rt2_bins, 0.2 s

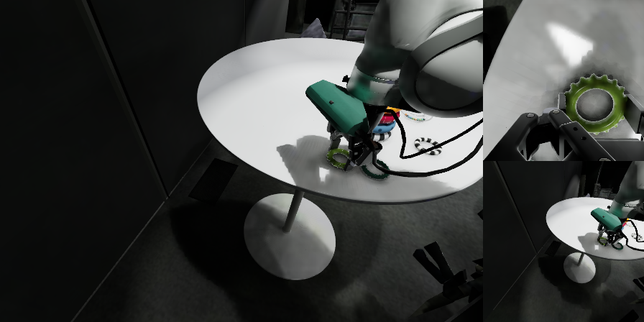R 520 158 9, 0 0 -100, 99 -13 0, 61. Camera 270 530 408, 62 -28 -73, -41 -91 0

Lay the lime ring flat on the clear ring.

0 128 127 130 128 128 128 195
